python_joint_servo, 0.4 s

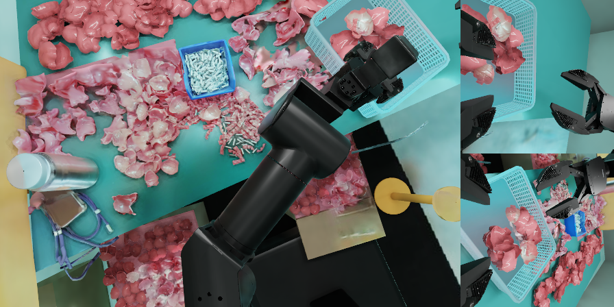R joints -63 -64 40 -64 -32 18 85, 550 -400 159, 30 74 -60, 93 -37 0, 74. L joints -86 8 -78 -72 68 38 -20, 541 -238 141, 18 -83 -53, -98 -22 1, 53. Camera 452 155 752, 8 -3 -100, -40 -91 0
right.servo_j([-1.093, -1.117, 0.705, -1.126, -0.552, 0.306, 1.486])
right.gripper.move(0.074)
left.servo_j([-1.496, 0.147, -1.359, -1.257, 1.191, 0.671, -0.352])
left.gripper.move(0.053)

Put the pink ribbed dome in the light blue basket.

left.servo_j([-1.548, 0.253, -1.313, -1.385, 1.251, 0.744, -0.339])
